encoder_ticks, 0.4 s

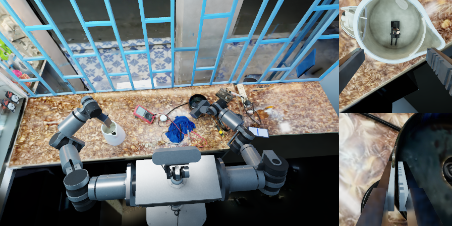R joints 149 -90 29 38 -135 43 -8, 601 -183 61, 55 29 -78, 64 -75 17, 3. L joints -145 -58 144 -100 -63 109 -18, 421 433 233, -1 0 -100, -59 -81 0, 59. Camera -110 17 1332, 47 -1 -88, -6 -100 -2
3747,1020,2375,2480,509,2542,1959,3,394,1392,3687,906,1328,3288,1842,59

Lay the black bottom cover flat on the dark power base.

3742,1019,2378,2479,501,2535,1959,0,394,1392,3687,906,1328,3288,1842,58
